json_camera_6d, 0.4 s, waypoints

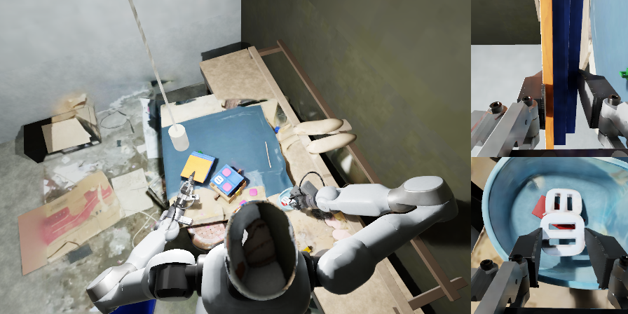R 280 224 1329, -29 21 94, 69 -64 35, 38. L -204 86 1331, 35 -84 42, 3 46 89, 27. Camera 1342, -2 -50 -87
{"right": {"position": [0.280, 0.224, 1.329], "rotation": [-0.668, -0.743, -0.043, 0.686, -0.638, 0.351], "gripper": 0.038}, "left": {"position": [-0.204, 0.086, 1.331], "rotation": [0.936, 0.296, -0.189, 0.035, 0.457, 0.889], "gripper": 0.027}}

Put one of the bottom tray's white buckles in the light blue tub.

{"right": {"position": [0.280, 0.224, 1.330], "rotation": [-0.669, -0.742, -0.045, 0.685, -0.639, 0.349], "gripper": 0.053}, "left": {"position": [-0.203, 0.086, 1.331], "rotation": [0.936, 0.295, -0.189, 0.036, 0.457, 0.889], "gripper": 0.000}}
